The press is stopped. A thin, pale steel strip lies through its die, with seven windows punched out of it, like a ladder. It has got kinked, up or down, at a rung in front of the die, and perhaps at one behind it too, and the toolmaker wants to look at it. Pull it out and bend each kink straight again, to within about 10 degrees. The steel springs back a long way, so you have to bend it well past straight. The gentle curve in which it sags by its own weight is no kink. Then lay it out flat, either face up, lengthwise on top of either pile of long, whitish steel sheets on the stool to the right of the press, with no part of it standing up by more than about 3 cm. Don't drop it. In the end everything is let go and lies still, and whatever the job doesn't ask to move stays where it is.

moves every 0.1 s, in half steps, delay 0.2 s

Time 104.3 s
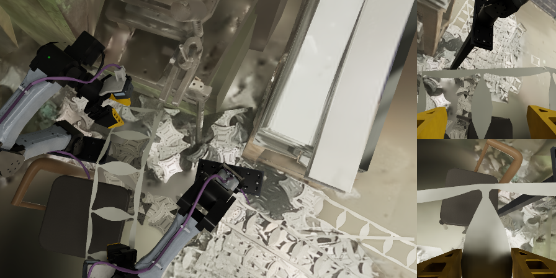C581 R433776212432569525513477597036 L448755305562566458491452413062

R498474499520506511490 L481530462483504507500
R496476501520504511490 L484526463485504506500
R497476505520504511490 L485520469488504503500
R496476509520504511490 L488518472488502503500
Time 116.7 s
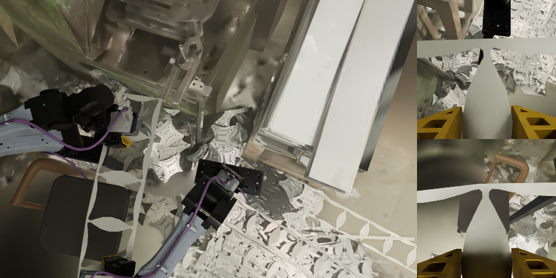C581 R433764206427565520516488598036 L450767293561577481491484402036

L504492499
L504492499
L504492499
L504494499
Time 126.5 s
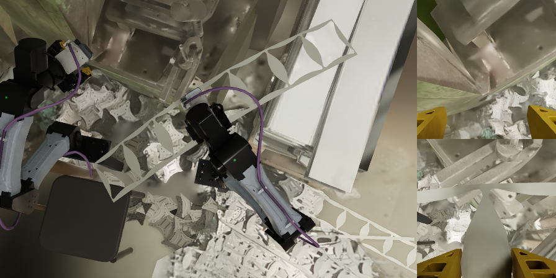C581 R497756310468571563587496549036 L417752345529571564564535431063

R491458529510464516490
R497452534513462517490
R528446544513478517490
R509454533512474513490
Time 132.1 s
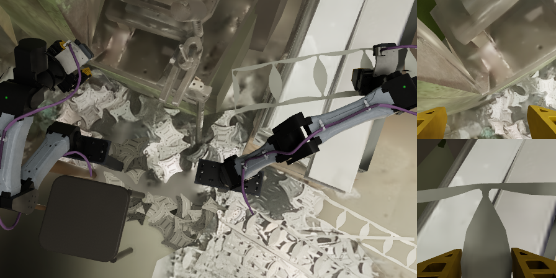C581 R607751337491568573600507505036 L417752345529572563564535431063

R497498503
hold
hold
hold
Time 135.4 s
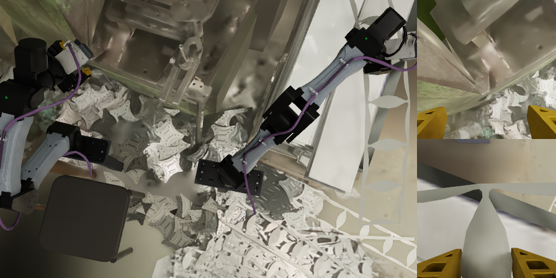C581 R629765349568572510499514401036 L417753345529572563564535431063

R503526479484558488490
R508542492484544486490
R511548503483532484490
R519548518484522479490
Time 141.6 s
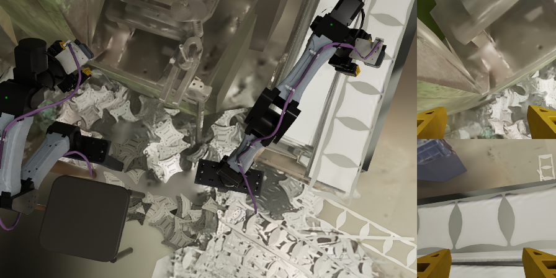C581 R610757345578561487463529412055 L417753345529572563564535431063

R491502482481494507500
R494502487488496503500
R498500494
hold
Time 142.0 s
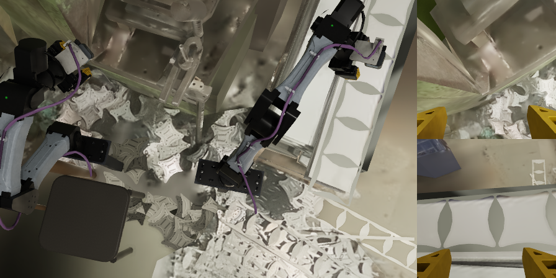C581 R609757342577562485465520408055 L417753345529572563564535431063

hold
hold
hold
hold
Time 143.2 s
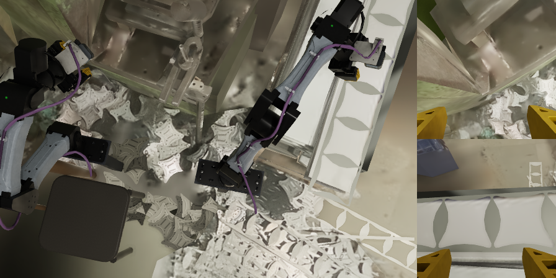C581 R609757342577562484466518408055 L417753345529572563564535431063

hold
hold
hold
hold
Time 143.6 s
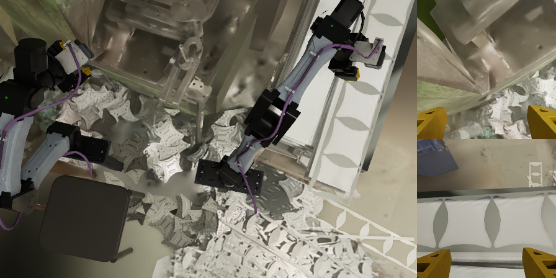C581 R609757342577562484466518408055 L417753345529572563564535431063

done
